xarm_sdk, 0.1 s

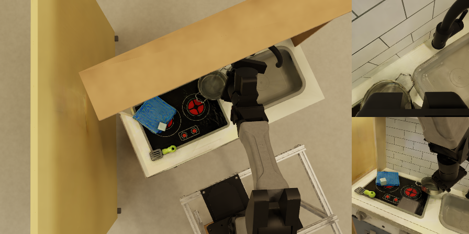R 421 -144 46, 57 -20 -80, -53 -84 -16, 4. Camera 346 70 1032, 5 -2 -100, -40 -92 0
arm.set_servo_cartesian([420.8, -144.0, 46.4, -168.7, -35.4, -38.8])
arm.set_gripper_position(44)

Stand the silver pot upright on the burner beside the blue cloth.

arm.set_servo_cartesian([397.3, -105.7, 46.3, -168.6, -35.6, -38.8])
arm.set_gripper_position(0)
